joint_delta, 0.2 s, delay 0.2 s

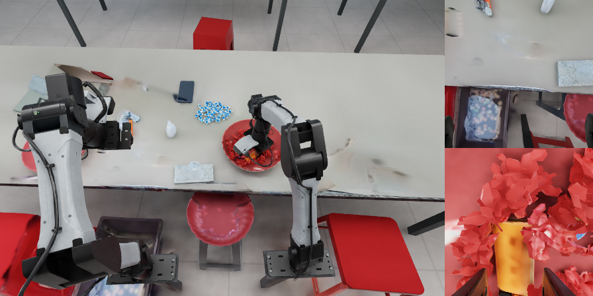R joints 11 128 101 -67 -6 -116, 401 -140 39, -9 9 -99, 80 60 -1, 41. L joints 14 78 98 -84 6 12, 275 288 313, 45 0 -89, 1 -100 1, 98. Camera -113 4 844, 56 -2 -83, -3 -100 0

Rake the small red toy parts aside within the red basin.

R499509466549502504500
